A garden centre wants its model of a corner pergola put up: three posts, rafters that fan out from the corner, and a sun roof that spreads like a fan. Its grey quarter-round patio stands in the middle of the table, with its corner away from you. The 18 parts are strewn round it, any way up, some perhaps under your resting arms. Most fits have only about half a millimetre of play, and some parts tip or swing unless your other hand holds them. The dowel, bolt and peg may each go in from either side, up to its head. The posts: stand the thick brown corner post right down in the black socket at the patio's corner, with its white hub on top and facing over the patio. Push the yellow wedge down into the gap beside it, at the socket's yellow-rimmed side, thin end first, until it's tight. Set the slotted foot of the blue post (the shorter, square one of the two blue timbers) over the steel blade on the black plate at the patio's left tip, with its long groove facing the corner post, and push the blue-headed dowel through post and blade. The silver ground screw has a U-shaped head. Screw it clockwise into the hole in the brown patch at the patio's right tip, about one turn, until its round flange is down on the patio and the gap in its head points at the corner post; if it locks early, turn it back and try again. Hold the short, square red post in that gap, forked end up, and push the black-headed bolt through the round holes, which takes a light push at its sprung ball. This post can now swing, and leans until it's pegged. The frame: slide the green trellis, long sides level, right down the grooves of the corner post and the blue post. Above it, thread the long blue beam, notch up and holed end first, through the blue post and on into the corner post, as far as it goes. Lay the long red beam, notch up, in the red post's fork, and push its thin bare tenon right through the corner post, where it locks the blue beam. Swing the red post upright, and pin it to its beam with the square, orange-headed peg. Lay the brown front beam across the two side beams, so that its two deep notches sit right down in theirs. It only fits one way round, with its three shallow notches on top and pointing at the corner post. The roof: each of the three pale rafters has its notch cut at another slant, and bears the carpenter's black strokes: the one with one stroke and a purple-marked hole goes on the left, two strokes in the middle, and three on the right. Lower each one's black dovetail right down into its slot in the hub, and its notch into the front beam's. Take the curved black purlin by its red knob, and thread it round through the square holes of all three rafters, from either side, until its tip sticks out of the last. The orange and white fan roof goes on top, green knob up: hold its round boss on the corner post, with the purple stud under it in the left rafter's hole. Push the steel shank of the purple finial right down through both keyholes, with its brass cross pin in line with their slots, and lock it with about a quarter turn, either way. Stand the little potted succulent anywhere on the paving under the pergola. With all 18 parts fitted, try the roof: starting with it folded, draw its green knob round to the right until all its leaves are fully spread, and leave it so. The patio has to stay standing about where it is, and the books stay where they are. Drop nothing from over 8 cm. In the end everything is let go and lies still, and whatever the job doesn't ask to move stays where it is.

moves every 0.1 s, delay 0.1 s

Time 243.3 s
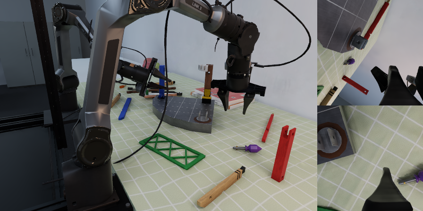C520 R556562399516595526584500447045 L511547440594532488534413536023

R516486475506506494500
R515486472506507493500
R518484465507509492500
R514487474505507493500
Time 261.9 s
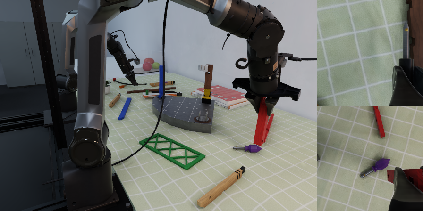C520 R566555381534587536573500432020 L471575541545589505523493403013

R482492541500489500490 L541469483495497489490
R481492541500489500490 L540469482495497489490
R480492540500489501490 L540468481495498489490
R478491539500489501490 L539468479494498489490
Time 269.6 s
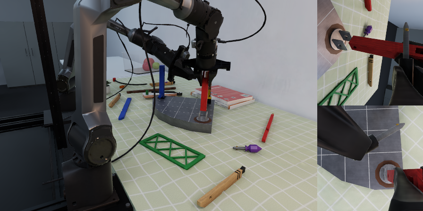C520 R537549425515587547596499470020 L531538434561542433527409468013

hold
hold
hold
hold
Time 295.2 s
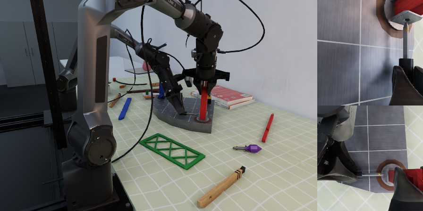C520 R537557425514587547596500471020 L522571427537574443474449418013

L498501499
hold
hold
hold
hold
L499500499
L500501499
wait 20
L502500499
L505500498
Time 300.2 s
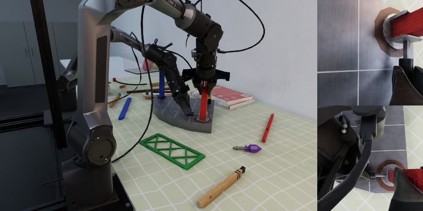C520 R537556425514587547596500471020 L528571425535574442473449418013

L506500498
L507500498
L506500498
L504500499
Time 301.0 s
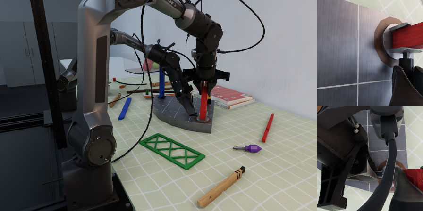C520 R537556425514587547596500471020 L531571424534574442474449418013

L503501499500500499490
L505500498
L507500498500499498490
L508500497
L507500498
L505500498
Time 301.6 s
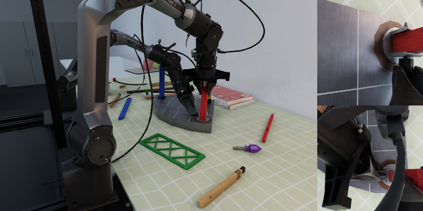C520 R537556425514587547596500471020 L532571423535574442473448419013

L503500499
L503500499
L503500499
L503500499
L503500499
L503500499
L503500499
L503500499
L503500499
L503500499
L503500499
L501499500500500500514
L499499501500500500510
L499499501500500500507
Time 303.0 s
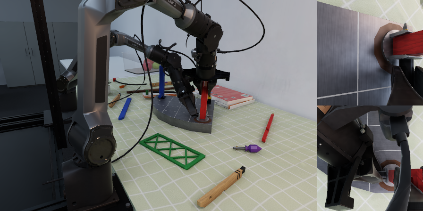C520 R537556425514587547596500471020 L533571423535574442473449418019

L497498502
L496499501
L496499501
L493493506
L490488511
R500500497503500499490 L487483515
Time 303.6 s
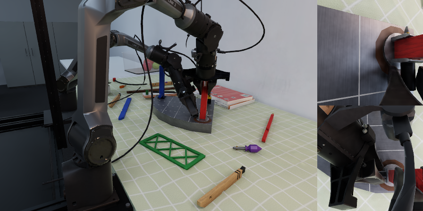C520 R537556425514587547596500471020 L533571423536574443474449418023

R499499495506500498490 L485478516
R499499494506500498490 L486479515
R499500492510500497490 L487486510500503502500
R498501490512500496490 L489492506500503502500
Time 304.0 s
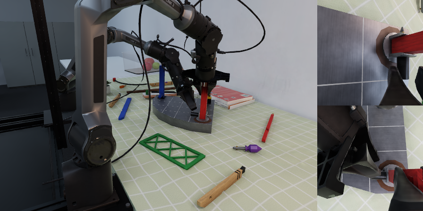C520 R537556424515584552596500472020 L532566427538573443474449418023

R498501490512500496490 L490496503500503502500
R499501493508501497490 L491496503500502502500
R499501493507501498490 L491495503
R499501492508501498490 L491495503
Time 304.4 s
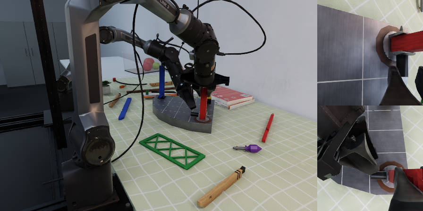C520 R536557422518577561596500471020 L532566428537573443474449418023

R498502491510500497490 L491495503
R498502491510500496490 L491495503
R499502494507500497490 L491495503
R500501496503500498490 L493496502
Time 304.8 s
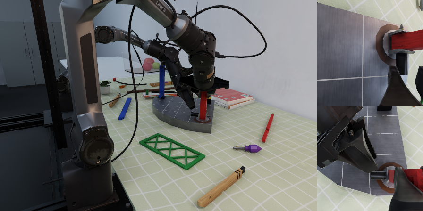C520 R536557421520570568596500471020 L531566428537574443474450418023

R501501497 L494497502
R501501497 L494497502
R501501497 L494497502
R501501497 L495497502
R501501497 L495497502
R501501497 L495497502
R501501497 L495497502
R501501497 L495497502
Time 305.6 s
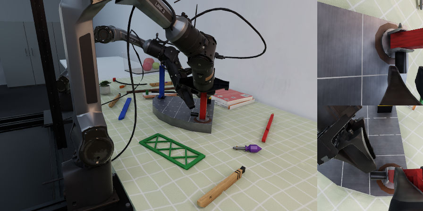C520 R536557420521568570596500471020 L531566428536574443474449418023

R501501497 L495497502
R501501498 L497498501
R501501498
R501501498
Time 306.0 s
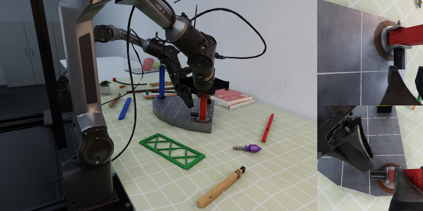C520 R536557420521568570596500471020 L530565428535574443474449418023

hold
R500500499500500500540
R499500500500500500540
R500499500500500500540
R500498501500500499540
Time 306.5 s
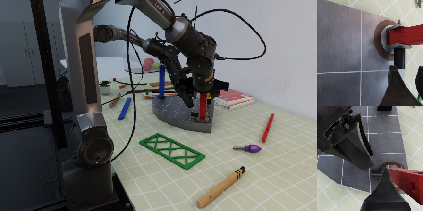C520 R535557420521568570596500471054 L530565428535574443474449418023

R499493497500500499538
R498489492500500499523
R496482485500500499507
R493477481
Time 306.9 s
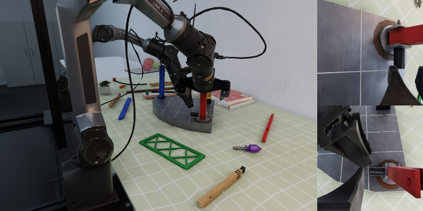C520 R535556418522568569596499470099 L530565428535574443474449418023

R491475479
R490475478
R481492483495493501500
R472509490489488502500
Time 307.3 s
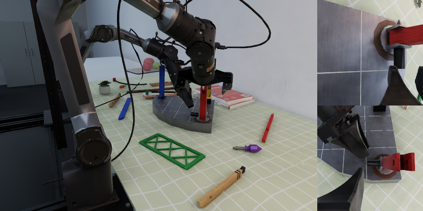C520 R534549410523568569596498471099 L530565428535574443474449418023

R468521492485485502500
R468525492484484501500
R469523491484483500500
R470522490484483500500
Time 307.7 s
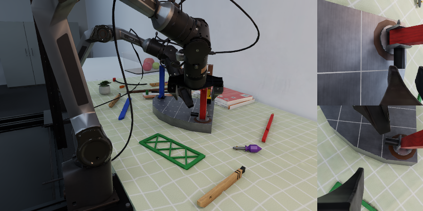C520 R524556406511579560599496487099 L530565428535574443474449418023

R472521490484482499500
R473520490484482499500
R475519490484482498500
R477518490485482498500
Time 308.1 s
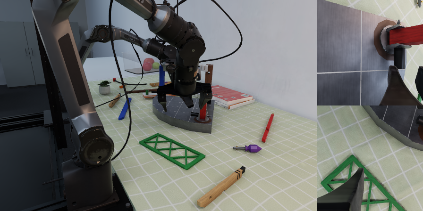C520 R515563402502588547599494508099 L530565428535574443474449418023

R479518490485482498500
R481518490485481498500
R482518490485481498500
R483517490485481498500
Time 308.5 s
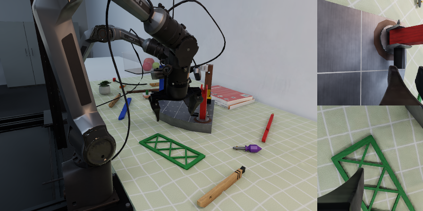C520 R509568398497595532595493530099 L530565428535574443474449418023

R485515490486481498500
R487514490487482497500
R491510492490487498500
R493508493491489498500
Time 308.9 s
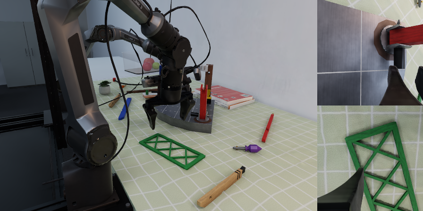C520 R505572395496598518587495549099 L530565428535574443474449418023

R494508493491489498500
R494508493491488498500
R495506495493491499500
R495506494492490498500
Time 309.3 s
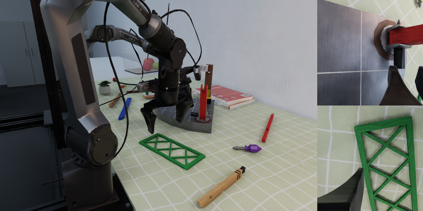C520 R504574392497599510580497560099 L530565428535574443474449418023

R495507493491489497500
R496507493491488497500
R497505495493492498500
R498503497495496500500
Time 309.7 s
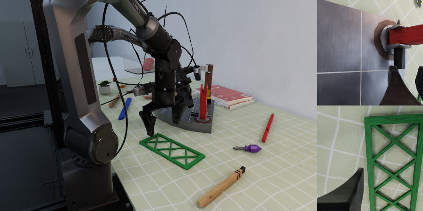C520 R503576391499600503572498569099 L530565428535574443474449418023

R499502498497499500500
R499501498
hold
hold
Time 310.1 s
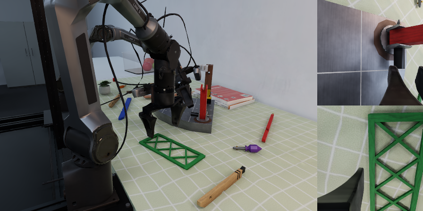C520 R503576390500600501571499571099 L530565428535574443474449418023

hold
hold
hold
hold
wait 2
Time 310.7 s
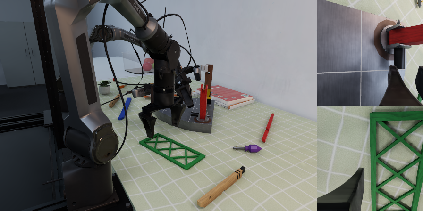C520 R503576389500600500571500570099 L530565428535574443474449418023

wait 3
R500510501
R500518501
R500522501
R500520501
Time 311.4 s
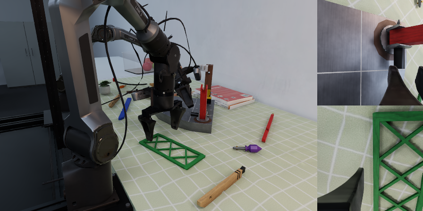C520 R502579389498600498571502570099 L530565428535574443474449418023

R500517502
R500514502
R500512501
R500508501
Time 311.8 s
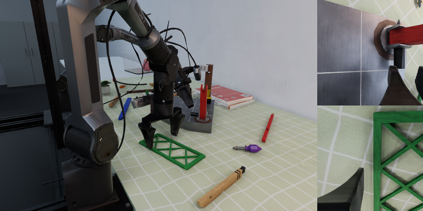C520 R502584389499600498571502571099 L530565428535574443474449418023

R500508501
R500509501
R500510501
R500508501
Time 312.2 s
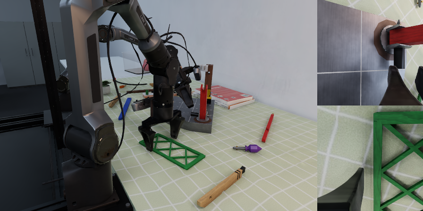C520 R502586389499600498571502571099 L530565428535574443474449418023

R500505501
R500503501
R499502501
R499502500
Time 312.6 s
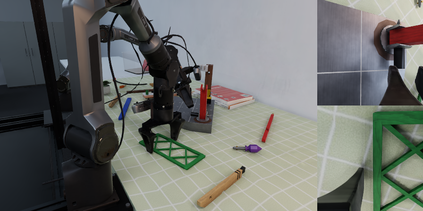C520 R502588389499600498571502571099 L530565428535574443474449418023

hold
hold
hold
R500501501501500500460
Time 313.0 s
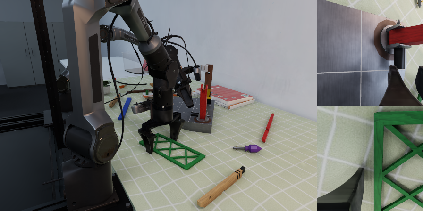C520 R502588389499600498571502571099 L530565428535574443474449418023

R500500501501500500460
R500500501500500500460
R500500500500500500460
R500500500500500501460
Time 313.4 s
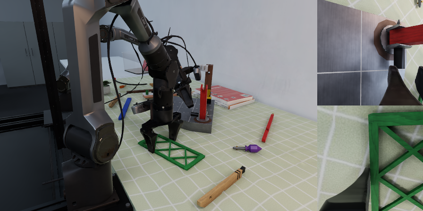C520 R502588389500600499571501571085 L530565428535574443474449418023

hold
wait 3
R501485501 L500483513502499497500
R501471501 L500467526505498494500
R502470504503505499490 L500459532506497493500
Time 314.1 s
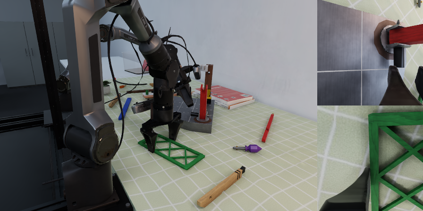C520 R502587389499600498570502571085 L530563430536574444473450418023

R503476508505510499490 L500459531506497493500
R503484509506513499490 L499466526505497495500
R503486511506515500490 L499466523505497494500
R504486512507516500490 L500463523504496493500
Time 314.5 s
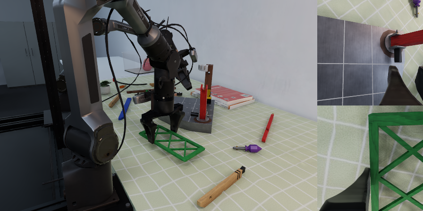C520 R502581391499600502576500565085 L529550440543575449471458414023

R505486512507516500490 L501463522504496493500
R505485512508516500490 L501461522504495492500
R506485513508517499490 L500460522504495492500
R506485514508516499490 L500461520503495492500
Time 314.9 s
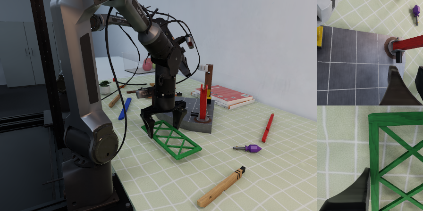C520 R502579394498600508586498552085 L528539447550574455471465411023

R507484514508516499490 L499459517502495491500
R508483515509517500490 L497458515502495491500
R508484515509516500490 L497459513501496491500
R509483515509516500490 L493458503498497491500
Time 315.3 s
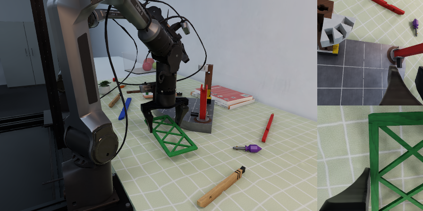C520 R503577397498599513592497538085 L527529452558571459472470409023

R509482515510517500490 L490458495495497491500
R509482514509516499490 L489461490493498492500
R509482514509516500490 L488467480489499494500
R509481515509517500490 L487472472485501496500
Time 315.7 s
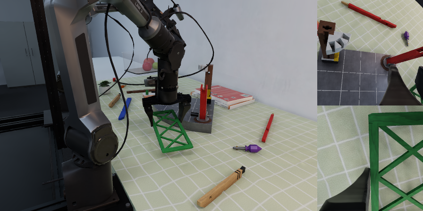C520 R504574401499598520598497522085 L523515453565564460471472408023

R509481514509516500490 L487477469485501497500
R509480514510516500490 L486478465483502497500
R509479514511517501490 L484478463482502498500
R509480513510515501490 L487481468484501498500
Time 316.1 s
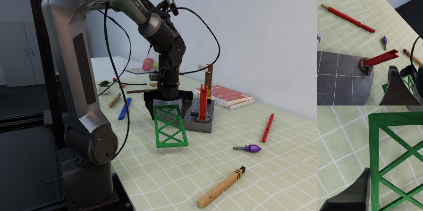C520 R505571405501597526600498505085 L518507445566556450468460414023

R510478515510517501490 L494486480489500499500
R511476516511519502490 L500492490493499499500
R512474517513522503490 L503496496496498499500
R512472517514522504490 L503497498497498499500
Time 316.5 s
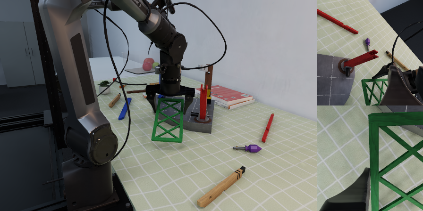C520 R507567409502594533599502488085 L514503438565549442466451420023

R512471516514522504490 L503496498
R512470516514522504490 L503496497
R513470515514522504490 L503496497
R513469514514522505490 L503496497
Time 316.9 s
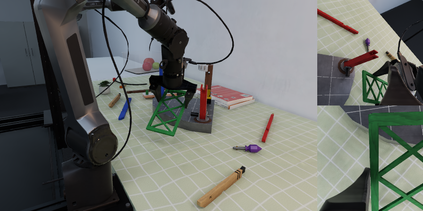C520 R510561415506590544592512463085 L514503438565549442467450420023

R513468514514521505490 L503496498
R513468513514521506490 L503496498
R513467513515521506490 L502497498
R513467512515521506490 L502497498
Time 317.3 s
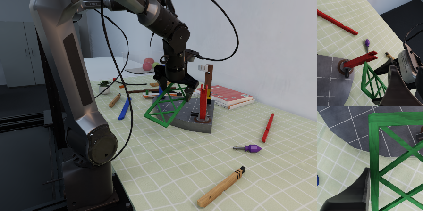C520 R513554419510585552580524445085 L514503438566549442467450420023

R513466512515520506490 L502498498
R513465511516520507490 L502498498
R513465510516520507490 L502497498
R513464509516519507490 L502497499
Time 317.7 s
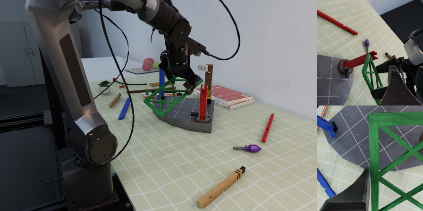C520 R516547423514578560563540433085 L514503438566548442467450420023

R513463509516519508490 L502498499
R513463508516518508490 L502498499
R512463507516518508490 L502498499
R512462506516518508490 L502498499
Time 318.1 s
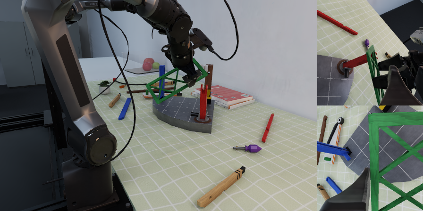C520 R520539426519571567544555429085 L514503438566548442467450420023

R512462505517518508490 L502498499
R512461505517517509490 L502498499
R511462504517516508490
R509465503515514507490
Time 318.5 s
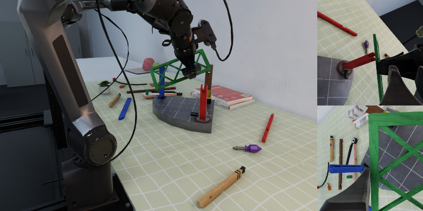C520 R524530429525564573523569432085 L514502438566548442467449420023

R508468502513512505490
R506475500509508503490
R505477500508506502490
R505477500508506501490
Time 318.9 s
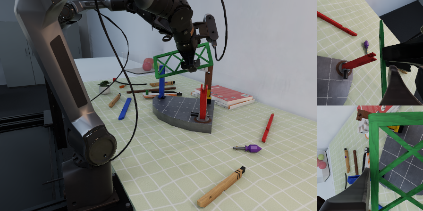C520 R527525429528558576510577437085 L514502438566548442467449421023

R504477500508506501490
R504476500509506502490
R505476499509506502490
R505476499508506501490
